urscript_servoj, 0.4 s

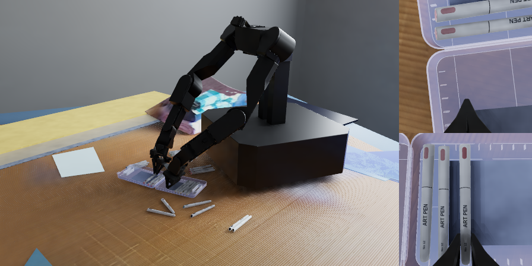R joints -45 3 110 -24 -75 6 8, 503 -54 25, 41 33 -85, 70 -72 6, 11. L joints 33 -4 -33 25 -4 -30 -21, 483 96 15, 30 -31 -90, -79 -61 -6, 0. Camera 908 1682 881, -32 -88 -34, -94 35 0
servoj([-0.7935, 0.0548, 1.9242, -0.4259, -1.3060, 0.1069, 0.1404]) # right
rq_move(227) # right
servoj([0.5724, -0.0705, -0.5673, 0.4431, -0.0734, -0.5155, -0.3578]) # left
rq_move(255) # left

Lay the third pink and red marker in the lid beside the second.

servoj([-0.7876, 0.0498, 1.9275, -0.4284, -1.3026, 0.0961, 0.1403]) # right
rq_move(255) # right
servoj([0.5704, -0.0664, -0.5647, 0.4331, -0.0705, -0.5150, -0.3821]) # left
